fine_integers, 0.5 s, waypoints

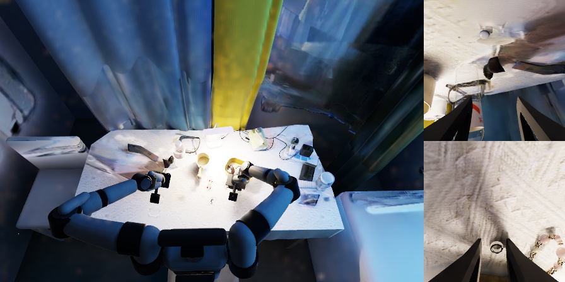R 379 -191 12, -2 0 -100, 28 96 -1, 24. L 378 192 170, 52 8 -85, 13 98 17, 44. Camera -138 -41 1267, 55 -2 -83, -2 -100 1
37892,-19126,1202,-4368,-30964,80,2395,37803,19151,17020,2367,25829,1805,4423

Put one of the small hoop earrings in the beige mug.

38030,-19018,1943,-4356,-31021,-5,307,37790,19156,16997,2468,25847,1732,4520
